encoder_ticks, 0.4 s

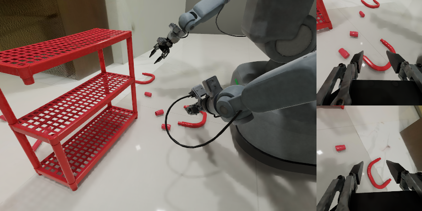R joints -53 25 -15 99 20 -22 -3, 492 -323 198, 67 16 -73, 67 -55 49, 56. L joints 75 -31 22 -100 -37 -7 11, 232 86 132, 38 -74 -56, -78 -58 24, 55. Camera 255 755 554, 16 -83 -54, -98 -18 0
1440,2332,1872,3173,2274,1802,2010,56,2901,1690,2299,905,1628,1971,2178,55

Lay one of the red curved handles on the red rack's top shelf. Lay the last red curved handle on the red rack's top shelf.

1435,2490,1953,2947,2479,1838,2022,56,2795,1633,2381,980,1863,1950,2331,56
